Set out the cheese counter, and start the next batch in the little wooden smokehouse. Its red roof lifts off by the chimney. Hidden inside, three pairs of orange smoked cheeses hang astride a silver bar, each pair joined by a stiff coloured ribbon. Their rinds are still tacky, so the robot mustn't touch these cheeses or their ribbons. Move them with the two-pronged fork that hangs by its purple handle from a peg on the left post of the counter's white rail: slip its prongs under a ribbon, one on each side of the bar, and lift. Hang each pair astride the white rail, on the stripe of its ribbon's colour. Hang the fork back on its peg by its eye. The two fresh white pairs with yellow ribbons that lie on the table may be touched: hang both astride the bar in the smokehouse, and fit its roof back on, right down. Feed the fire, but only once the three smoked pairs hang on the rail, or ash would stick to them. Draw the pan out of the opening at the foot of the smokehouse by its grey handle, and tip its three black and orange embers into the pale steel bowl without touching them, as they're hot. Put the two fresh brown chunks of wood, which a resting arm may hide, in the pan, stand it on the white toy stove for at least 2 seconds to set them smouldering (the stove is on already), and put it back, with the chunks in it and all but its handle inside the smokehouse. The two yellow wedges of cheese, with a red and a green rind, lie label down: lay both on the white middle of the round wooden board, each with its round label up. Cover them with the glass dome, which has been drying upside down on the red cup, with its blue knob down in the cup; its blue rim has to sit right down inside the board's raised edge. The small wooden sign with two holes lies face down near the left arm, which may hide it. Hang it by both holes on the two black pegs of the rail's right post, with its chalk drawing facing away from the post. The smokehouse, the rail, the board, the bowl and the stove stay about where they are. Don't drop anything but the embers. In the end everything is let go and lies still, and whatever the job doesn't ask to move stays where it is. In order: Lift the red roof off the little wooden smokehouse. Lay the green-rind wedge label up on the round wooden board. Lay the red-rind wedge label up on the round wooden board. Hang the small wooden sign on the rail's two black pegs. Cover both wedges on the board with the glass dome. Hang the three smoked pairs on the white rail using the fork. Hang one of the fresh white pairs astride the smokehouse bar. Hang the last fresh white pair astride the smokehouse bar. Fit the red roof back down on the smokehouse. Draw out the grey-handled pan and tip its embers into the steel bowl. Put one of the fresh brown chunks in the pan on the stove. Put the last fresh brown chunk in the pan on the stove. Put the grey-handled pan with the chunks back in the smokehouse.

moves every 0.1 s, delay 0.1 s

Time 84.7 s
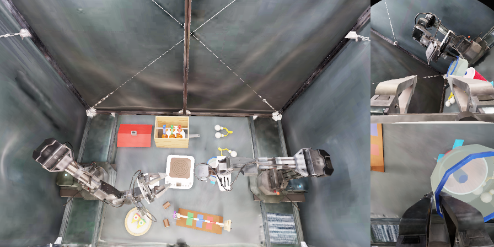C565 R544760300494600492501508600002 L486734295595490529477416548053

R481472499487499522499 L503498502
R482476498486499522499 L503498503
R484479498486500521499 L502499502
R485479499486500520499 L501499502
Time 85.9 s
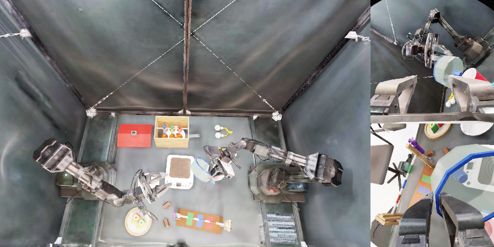C565 R529743299438560449476548585002 L487734296595490529476416549053

R484479499485500520499
R485480500484500519499
R485480501484500519499
R485479501484500519499
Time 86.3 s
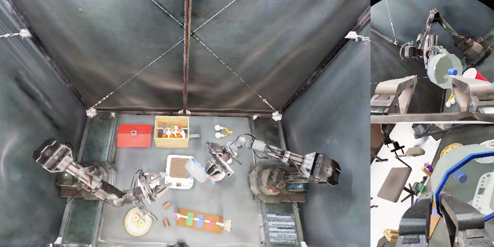C565 R524738298429536440463554576002 L487734296595490529476416549053

R485479501484500520499
R490484502489500514499
R492484502490500512499
R492484502490500513499
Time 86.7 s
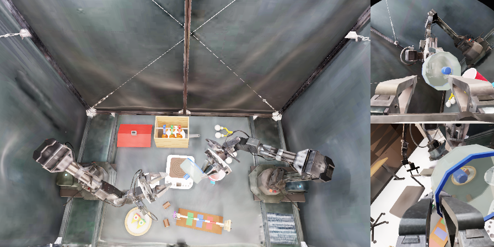C565 R520734298425514436453557567002 L487734296595490529476416549053

R492485502490500513499
R494488502493500510499
R495487500494499509499
R495487499494499510499
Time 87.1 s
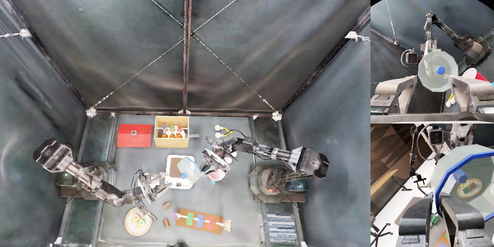C565 R518732299424500435447557562002 L487734296595490529476416549053

R495486499493499512499
R495485500492500512499
R497487500494500509499
R499490500497500506499
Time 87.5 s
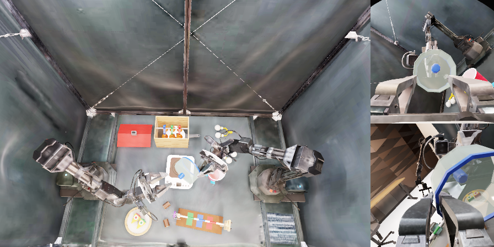C565 R516730298425490435441556558002 L487734296595490529476416549053

R500491501499500505499
R500492501499500504499
R500492501499500504499
R500493501499500504499
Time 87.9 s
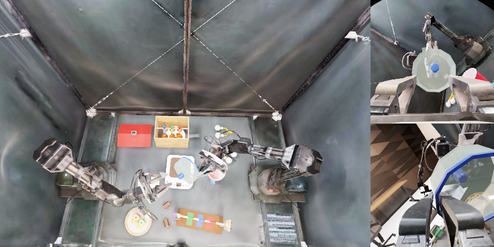C565 R516730298425486435440556557002 L487734296595490529476416549053

R500494500500500503499
R500495500
R500497500
R500497500
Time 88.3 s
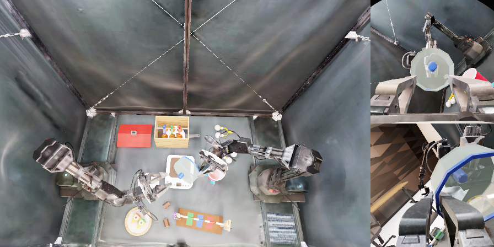C565 R516729298426484435439555556002 L487734296595490529476416549053

R500497500
R500497500
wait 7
L510497501502496505500
L518494502503493508500
L517494501502495507500
L515497503501497505500
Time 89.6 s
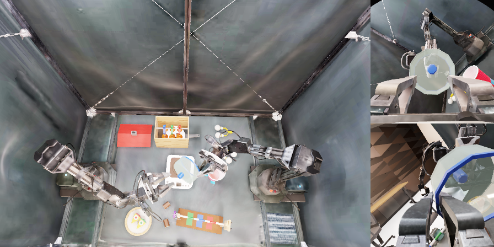C565 R516728298426484435438555556002 L491732296594494533479413545053

L514498505501498504500
L514499505501498503500
L511499504
L509500503
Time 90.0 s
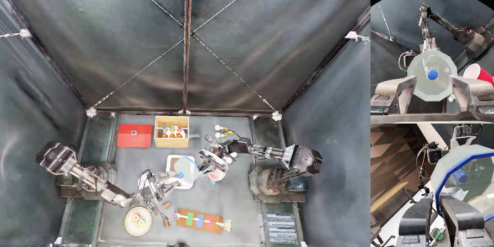C565 R516728298426484435438555556002 L496732297593498536481412544053

L509500503
L509500504
L508499504
L507498503
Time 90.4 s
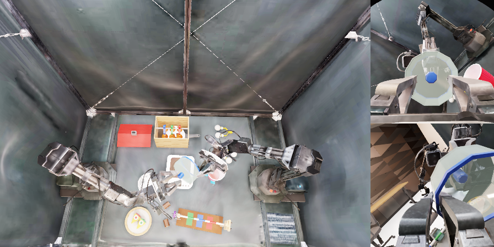C565 R516728298426484435438555557002 L498732299593498537481412543053

L504499501
L502498500
L501498500
hold
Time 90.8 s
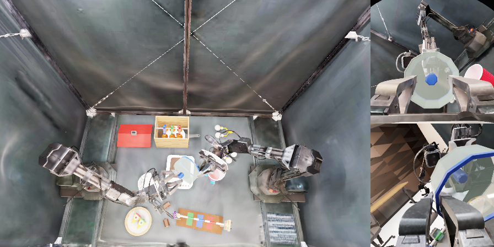C565 R516728298426484435438555557002 L500732299593498537482412543053

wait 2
L501499500499500500460
L500499500500500500460
L500500501500500500468
L500500500500500500487
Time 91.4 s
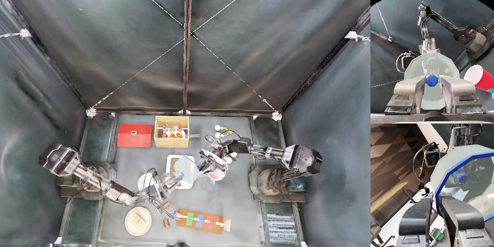C565 R516728298426484435438555557002 L500732299593498536481412544020

L500500500500500500489
L500500500500500500489
L500500500500500500489
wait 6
R500500500500500500539
R500500500500500500539
R500501500500500500528
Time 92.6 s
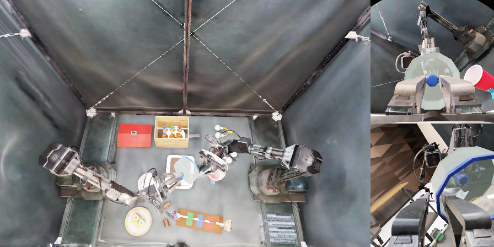C565 R516728298426483435438555556022 L500732299593499536482412544020

R500503500500500499508
R500503500
R500503500
R500503500
R500502500
R500503500
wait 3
R497509498504502498500 L489498490
R494518495508504496500 L478496480499500501490
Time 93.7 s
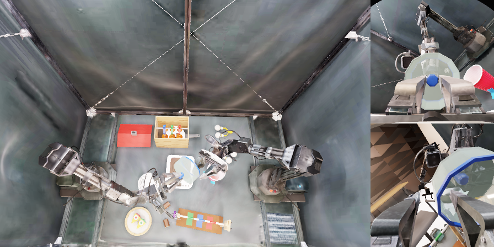C565 R516728298426484435438554557039 L500732299593499537481412544020

R493523492510505495500 L470495471
R492527489512506493500 L467502468495503506490
R492530487515506492500 L467513471491502511490
R495522490511504494500 L477512481492501510490
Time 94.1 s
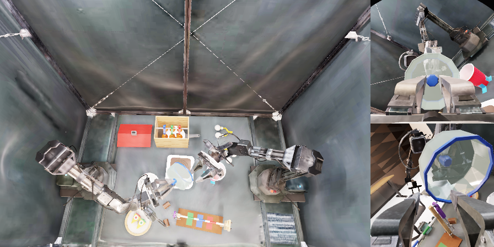C565 R512736297421498439446550568039 L491732291593504537485413547020

R495524490511504494500 L479516483491502512490
R493529490514506493500 L478519483489502514490
R491534486516507492500 L475522479486502516490
R491535485517507492500 L475522474485503517490
